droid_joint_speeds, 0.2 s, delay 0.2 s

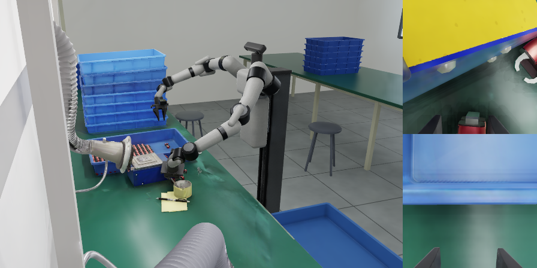R joints -38 78 -42 -83 14 -18 -74, 420 -389 137, -1 41 -91, 100 4 1, 30. L joints -42 28 -36 -44 -13 -35 -75, 508 200 25, -11 -49 -86, -93 37 -9, 25. Camera 890 1714 818, -31 -89 -34, -94 33 0

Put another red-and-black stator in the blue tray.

[0.00, 0.00, 0.00, 0.00, 0.00, 0.00, 0.00, 0.66, 0.00, 0.01, 0.00, -0.01, 0.00, -0.02, 0.00, 0.94]
